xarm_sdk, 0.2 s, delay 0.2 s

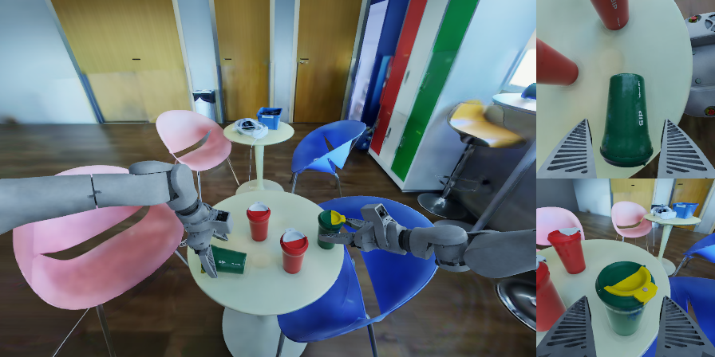R 596 -206 92, 67 52 -53, 62 -79 0, 118. L 502 184 63, 12 -19 -98, -98 11 -14, 119. Base. Camera 48 25 662, 84 0 -54, 0 -100 0
right.set_servo_cartesian([595.7, -206.2, 91.8, 179.7, -57.8, 38.3])
right.set_gripper_position(839)
left.set_servo_cartesian([501.9, 183.8, 63.3, -171.9, -10.0, -97.6])
left.set_gripper_position(842)
base.move(0.0, 0.0, 0.0)

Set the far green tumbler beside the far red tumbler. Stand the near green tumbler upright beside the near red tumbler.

right.set_servo_cartesian([600.8, -202.5, 87.7, 179.7, -57.9, 38.2])
right.set_gripper_position(850)
left.set_servo_cartesian([502.7, 182.3, 55.3, -172.0, -10.1, -97.5])
left.set_gripper_position(850)
base.move(-0.1, 0.0, 0.0)
